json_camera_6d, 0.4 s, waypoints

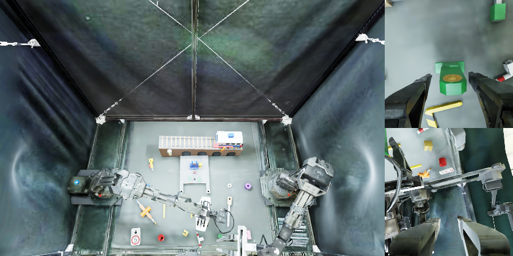R 109 477 875, -89 16 43, -15 78 -61, 23. L 69 445 1091, 26 47 84, -20 88 -43, 49. Camera 1228, 0 -44 -90
{"right": {"position": [0.109, 0.477, 0.875], "rotation": [0.436, 0.603, 0.668, -0.150, 0.781, -0.606], "gripper": 0.023}, "left": {"position": [0.069, 0.445, 1.091], "rotation": [0.946, 0.057, -0.318, -0.198, 0.881, -0.430], "gripper": 0.049}}

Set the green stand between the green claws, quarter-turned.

{"right": {"position": [0.109, 0.477, 0.875], "rotation": [0.436, 0.603, 0.668, -0.149, 0.780, -0.607], "gripper": 0.023}, "left": {"position": [0.067, 0.455, 1.107], "rotation": [0.949, 0.064, -0.307, -0.198, 0.881, -0.429], "gripper": 0.049}}
